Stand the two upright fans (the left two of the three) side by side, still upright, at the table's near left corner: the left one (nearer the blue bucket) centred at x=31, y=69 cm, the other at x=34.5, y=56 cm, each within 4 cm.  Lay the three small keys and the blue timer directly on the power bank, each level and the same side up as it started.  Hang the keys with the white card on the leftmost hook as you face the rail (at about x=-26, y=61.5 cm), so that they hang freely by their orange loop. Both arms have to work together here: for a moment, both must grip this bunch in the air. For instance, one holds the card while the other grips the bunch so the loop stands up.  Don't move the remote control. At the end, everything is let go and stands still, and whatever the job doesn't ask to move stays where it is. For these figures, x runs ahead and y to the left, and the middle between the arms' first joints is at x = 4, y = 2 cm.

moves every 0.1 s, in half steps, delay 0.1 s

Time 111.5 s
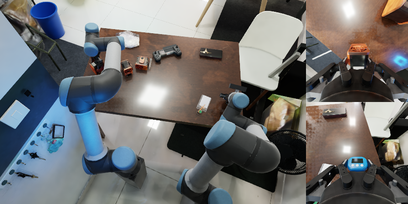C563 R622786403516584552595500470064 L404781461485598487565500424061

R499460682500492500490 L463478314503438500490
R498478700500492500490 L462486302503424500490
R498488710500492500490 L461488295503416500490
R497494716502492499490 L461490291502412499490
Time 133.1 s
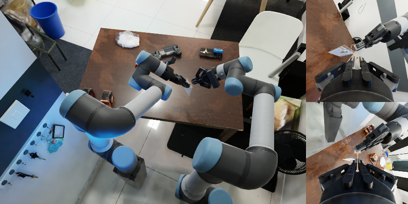C563 R557740402434573516452443567004 L549741395583548471530418451015

L502500499500500500489
L502500499500500500489
L502500499500500500489
hold
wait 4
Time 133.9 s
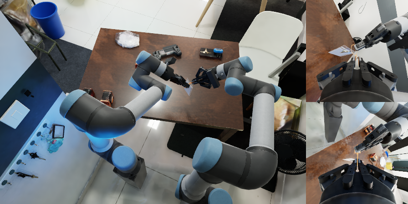C563 R557740402434573516452443567004 L549741395583548471530418451011

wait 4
R498498501500500500518
R500498500500500500518
R500498500500500500518
R500498500500500500518
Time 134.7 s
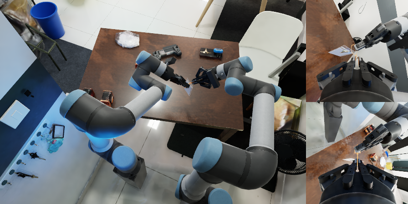C563 R557740402434573516452443567009 L549741395583548471530418451011

R507490500500500500508
R515482497
R535462494
R555444490
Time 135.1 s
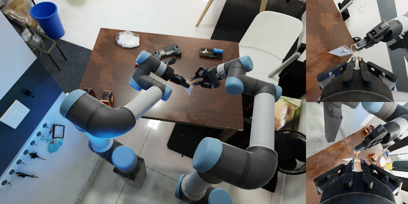C563 R558739402434573516452443567022 L549741395583548471530418451011

R592444500496502495509 L492492493503504500490
R621450510494502492509 L484484485507506500490
R655472528491502487522 L460462465518512497490
R676496544487502482522 L437440447528518497490
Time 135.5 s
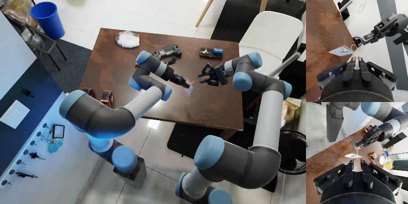C563 R567733402435574515452444567025 L548741394582548470530419450011

R693512557485502479527 L396422430538522497490
R702524563483502477526 L361412416546524496490
R705528566482502476527 L329414412549520496490
R706532567482502476525 L307418409549514496490
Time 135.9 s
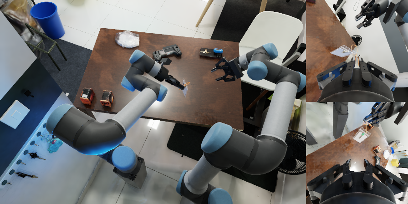C563 R589734409441580511448452571049 L538732387581551471524426437011

R692530562483502477523 L291432411548506497490
R680530559485502479521 L282442412546498498490
R653526549487502482517 L276458414544486502490
R631522540489500485515 L274468415542476504490
